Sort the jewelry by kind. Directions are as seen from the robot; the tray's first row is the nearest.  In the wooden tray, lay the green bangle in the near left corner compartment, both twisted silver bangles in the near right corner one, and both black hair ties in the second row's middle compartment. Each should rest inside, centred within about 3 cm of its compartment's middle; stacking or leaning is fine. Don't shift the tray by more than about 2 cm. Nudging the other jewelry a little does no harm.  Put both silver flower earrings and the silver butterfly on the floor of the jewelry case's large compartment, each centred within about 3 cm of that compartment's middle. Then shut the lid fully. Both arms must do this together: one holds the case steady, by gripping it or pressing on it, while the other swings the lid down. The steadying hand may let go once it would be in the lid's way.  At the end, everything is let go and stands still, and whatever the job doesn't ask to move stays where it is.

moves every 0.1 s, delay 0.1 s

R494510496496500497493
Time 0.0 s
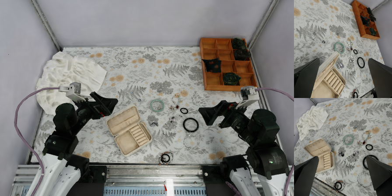C559 R553672346452522585581547534092 L458684360544520588574436478093

R489521492491500493493
R483533487486500489486
R487540489483504486490
R499534497487510487493
R503533499488513487490
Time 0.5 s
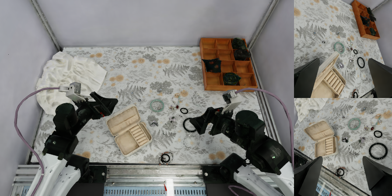C559 R544681339444538574581544539076 L458684360544520588574436478093

R502531498488513487491
R499526496490510490493
R495529494488508489490
R495529493488509489491
R496523494491507491493
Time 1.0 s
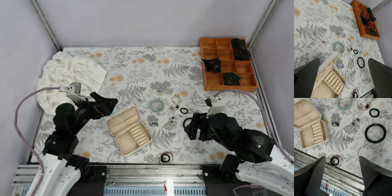C559 R540694336456559568590534528061 L458684360544520588574436478093

R491526491489505490490
R490525491489506490491
R491521493491505491493
R488522490490504491490
R487522491489504491491
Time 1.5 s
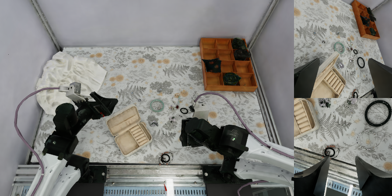C559 R535708331470577556595522521048 L458684360544520588574436478093

R488515492491503494493
R484517489489502493490
R480519486487501493491
R480514488489500495493
R480516487488500495490
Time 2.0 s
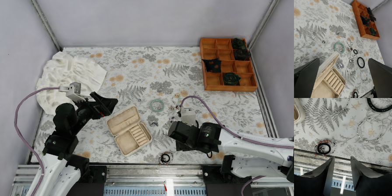C559 R532720327485589544598509516031 L458684360544520588574436478093

R480512489490500497490
R477510490491500497493
R479509491492500498500
R481505493493500499494
R483502494495500501493
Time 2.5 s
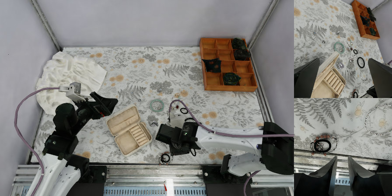C559 R528729322496595531599500515021 L458684360544520588574436478093

R484500496496500501495
R486499496497500501500
R486499497497500501500
R487498497497500501500
R487499497497500500500
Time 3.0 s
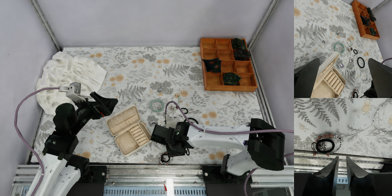C559 R525733320499597525599497514015 L458684360544520588574436478093

R488497497
R490495498
R492493499
R493491500
R493492501
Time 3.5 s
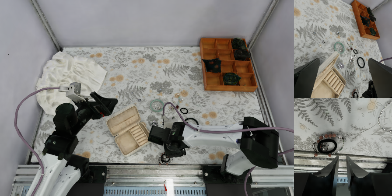C559 R524734319501598522599496514015 L458684360544520588574436478093

R493492501
R494492501
R497495500
R501497499
R503499499
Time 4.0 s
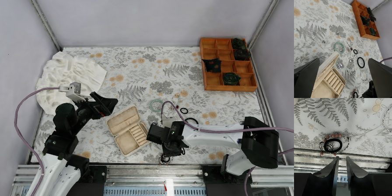C559 R521733320498597523599499514015 L458684360544520588574436478093

R503499499
R502500499
R502499500
hold
hold
hold
